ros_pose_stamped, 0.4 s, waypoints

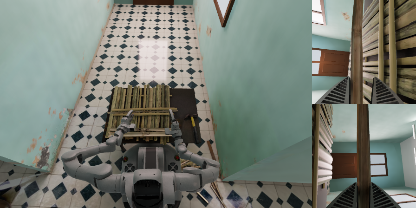R 640 -182 139, 96 20 19, -18 -2 98, 21. L 633 167 130, 90 -27 -33, -35 -3 -94, 41. Camera -122 -40 1408, 55 -1 -83, -2 -100 0
right_pose: {position: {x: 0.6397, y: -0.1819, z: 0.1394}, orientation: {x: 0.400, y: 0.497, z: 0.593, w: 0.491}}
right_gripper: {position: 0.0209}
left_pose: {position: {x: 0.6332, y: 0.1674, z: 0.1303}, orientation: {x: -0.527, y: 0.621, z: -0.487, w: 0.315}}
left_gripper: {position: 0.0410}

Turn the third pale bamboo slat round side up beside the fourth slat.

right_pose: {position: {x: 0.6397, y: -0.1819, z: 0.1394}, orientation: {x: 0.398, y: 0.496, z: 0.595, w: 0.491}}
right_gripper: {position: 0.0075}
left_pose: {position: {x: 0.6333, y: 0.1734, z: 0.1403}, orientation: {x: -0.594, y: 0.663, z: -0.396, w: 0.225}}
left_gripper: {position: 0.0417}
